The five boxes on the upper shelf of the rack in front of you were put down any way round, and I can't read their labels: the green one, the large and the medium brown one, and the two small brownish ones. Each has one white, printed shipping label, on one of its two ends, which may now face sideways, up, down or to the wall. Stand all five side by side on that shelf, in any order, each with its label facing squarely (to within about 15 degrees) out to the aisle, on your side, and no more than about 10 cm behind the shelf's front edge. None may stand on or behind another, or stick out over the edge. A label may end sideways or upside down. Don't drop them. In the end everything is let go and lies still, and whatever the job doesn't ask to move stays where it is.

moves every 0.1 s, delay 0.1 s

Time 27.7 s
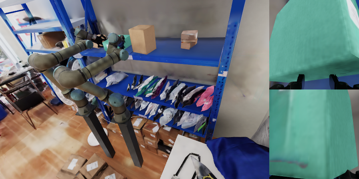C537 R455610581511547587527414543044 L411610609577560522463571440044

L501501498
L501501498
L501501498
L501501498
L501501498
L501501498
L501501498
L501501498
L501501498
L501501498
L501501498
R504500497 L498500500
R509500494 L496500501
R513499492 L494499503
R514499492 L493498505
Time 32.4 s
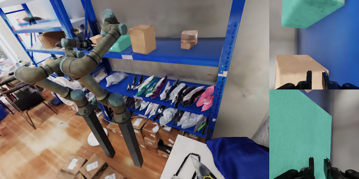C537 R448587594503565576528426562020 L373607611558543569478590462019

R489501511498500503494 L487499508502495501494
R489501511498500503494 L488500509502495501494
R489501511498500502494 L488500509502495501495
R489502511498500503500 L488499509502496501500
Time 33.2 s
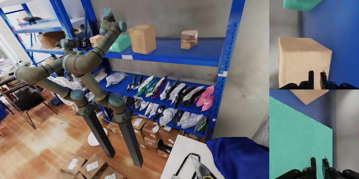C537 R439588602497568573533432565012 L365606617550541577481591464011

R489501511498500503500 L488499510502496501500
R490501511498500503500 L488498510502495501500
R490501511498500503495 L488498510502495501495
R490501510498500502495 L489498510501495500495
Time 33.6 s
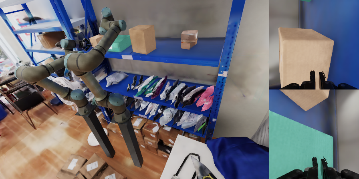C537 R435588606495570571535434567009 L361606621545540580482592465008

R491501510498500502495 L490499509501496500500
R492501509498500502500 L490498508501497500500
R493500508498500502500 L491499507501497501500
R493500507498500502500 L492499507501497501500
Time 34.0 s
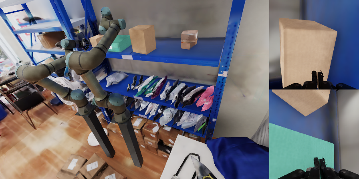C537 R431589609492571570537437569004 L358606624541539582483592465003

R495500505 L494499505
R496501505499501501490 L495498505501498500490
R496500505499501501497 L494498505
R496500506 L494498505501498500497
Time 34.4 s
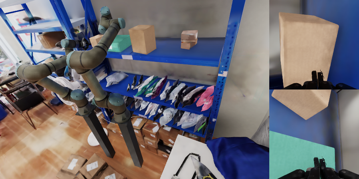C537 R429589611491572568538439570002 L356606625539539584483592465002

R497500505499500501500 L494498504
R497500504 L495498504501498500500
R498499504499500501500 L495499504
R497500503 L496499504501498500500
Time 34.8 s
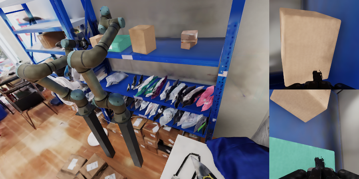C537 R427589612490573568538440570000 L354606627538538584484592465000

R498500503 L496499503
R498500503499500501500 L497499503
R499500503 L497499502500499501500
R499500502 L497499502
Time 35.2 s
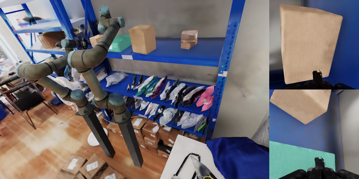C537 R426589614489573567539441571000 L353606628536538585485593466000

R499500502 L496499502
R500500503 L497499502500499500500
R499499503499501501500 L497498502
R500499503 L497498502
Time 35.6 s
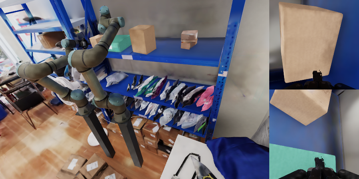C537 R425589614489574566539442571000 L353606629535538586484593466000

R499500502 L498499502501499500500
R500500502 L497499502
R499500502 L497499502
R500499502 L497500501
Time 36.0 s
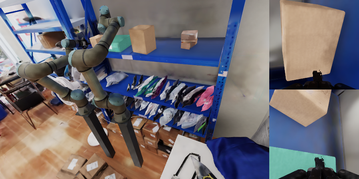C537 R424589615488574566540443572000 L352605629534537586485593466000

R499500502 L497499501500499500500
R500499502 L498499501
R500499502 L498499501
R501499501
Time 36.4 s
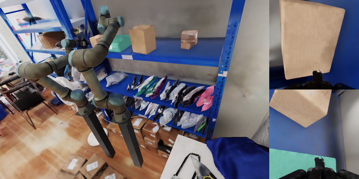C537 R424589615488574566540443572000 L351606630534538586485593466000

hold
R502499501
hold
R497500505497500502500 L497500505500498501500
R493501509495500502500 L494499509500497501500
R490502510494500503500 L493499510501496501500
R490502509495500502500 L493499509501496501500
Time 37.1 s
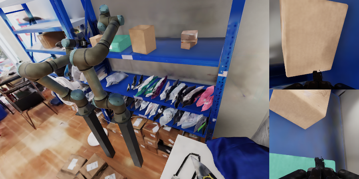C537 R423589617487576564541446573000 L350605631532538587485593466000

R490502510495500503500 L493499510501496501500
R490502510495499502500 L495500510500497501500
R491504510495499502500 L494499511501497501500
R490505510495500502500 L493499511501496501500
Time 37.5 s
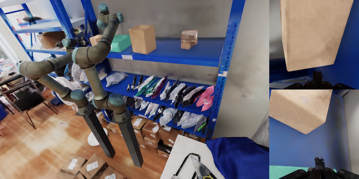C537 R419589621485579559542451576000 L348605635527537589485593466000

R491505509495500503500 L493499510501496501500
R492507508495500503500 L494499510501496500500
R493510508495500503500 L494499511502496500500
R493511508496500502500 L494499511502496500500
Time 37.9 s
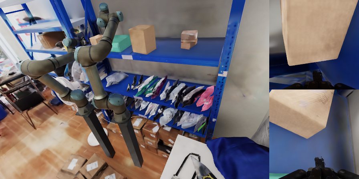C537 R416591625482582554544458579000 L345605639522536591486593466000

R494511507497500502500 L496499511502497500500
R495512506497500502500 L497498513
R496512506497500502500 L498499512
R497512505497500502500 L502499512501502499500
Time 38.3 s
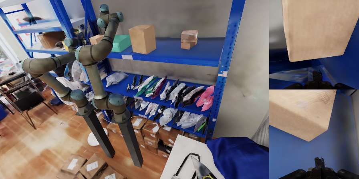C537 R414595627480584551545462581000 L344604644519534592487594468000

R498511504498499502500 L506499513500505499500
R498510502 L506499513500505499500
R500510501499499502500 L508499511499507498500
R502509501499499502500 L512500509498510496500
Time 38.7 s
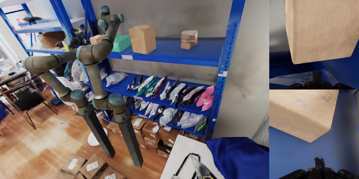C537 R413599629478585548545465582000 L345604648524534591487594468000

R503508500 L512499508498510496500
R501505500 L512500502499506498500
R500503499 L513500497
L511500495
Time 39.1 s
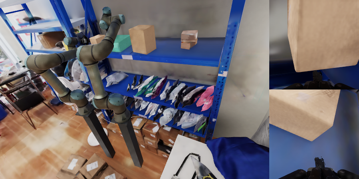C537 R414601629476585548545466583000 L349604650534534587487594468000

L508500493500502500500
L507501491500505500500
L509500488500507500500
L508501488500507500500
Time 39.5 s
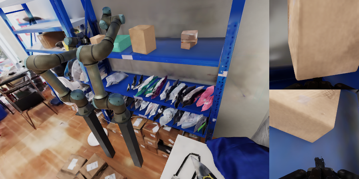C537 R414601629476585548545466583000 L353603648538534586486594469000

L505500492500505500500
L505501493500504500500
L505500493500504500500
L506500492500505500500
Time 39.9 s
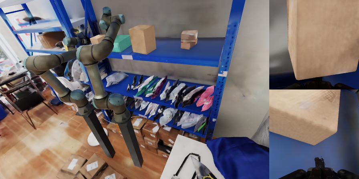C537 R414601629476585548545466583000 L355603645543534583484594470000

L505501492500505500500
L505501493500504500500
L505501493500504500500
L504500494500503500500
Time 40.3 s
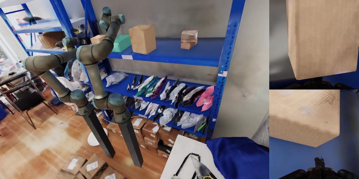C537 R414601629476585548545466583000 L357603642548534581483594471000

L503501494500503500500
L503501495500503500500
L503501495500503500500
L503500496
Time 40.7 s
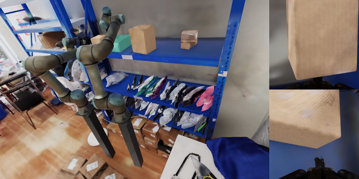C537 R414601629476585548545466583000 L359603640551534579482594472000

L503501496499502500500
L503501496
L502501497500502500500
L501499497
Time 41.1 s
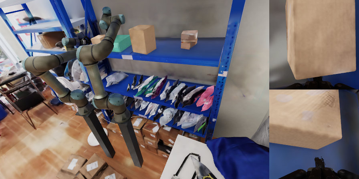C537 R414601629476585548545466583000 L360604639553534577481594471000

L502500497500502500500
L502501497
L502501497500502500500
L502500498
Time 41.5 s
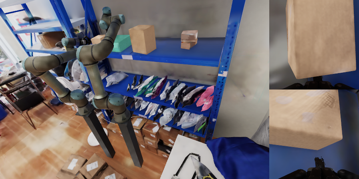C537 R414601629476585548545466583000 L360603638554534577481594472000

L502500497500502501500
L502500497
L503500497500502500500
L502499497
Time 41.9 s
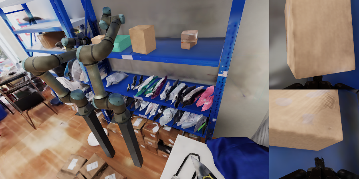C537 R414601629476585548545466583000 L361604637555535576479594472000

L503500497500502500500
L501501498
hold
hold
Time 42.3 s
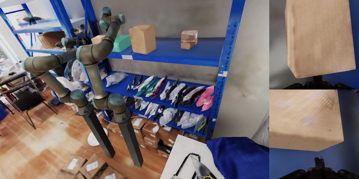C537 R414601629476585548545466583000 L361604637557535575479594472000

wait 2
R496501503 L501497503496500501500
R491501506500501501500 L501494506491499502500
R488502509 L502492509487499503500
R489501509 L501494509486499503500
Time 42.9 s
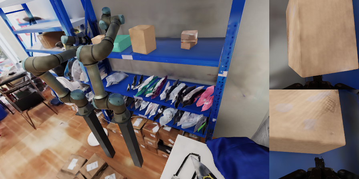C537 R411602630476585547545467583000 L362602638556541572478591466000

R491501508 L504497505491499502500
R493500506 L505500500496500501500
R496499505 L505502498
R498499504 L503501498
